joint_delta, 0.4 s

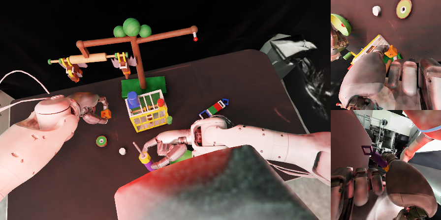R joints 51 -44 13 103 -57 13 0, 276 60 149, -57 80 -17, -74 -42 52, 22, tips -42 -82 196, -40 -112 197, -23 -78 100, -3 -80 92, 15 -86 82. L joints 96 -52 -19 88 -79 19 -11, 491 175 116, -20 -23 -95, 98 -4 -19, 27, tips -43 83 194, -42 120 196, -19 78 98, 0 79 93, 19 85 82. Camera 190 34 806, 35 -10 -93, -27 -96 0

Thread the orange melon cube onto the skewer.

R500500500500500500500478t500501500i500500500 L594439522615514639612473
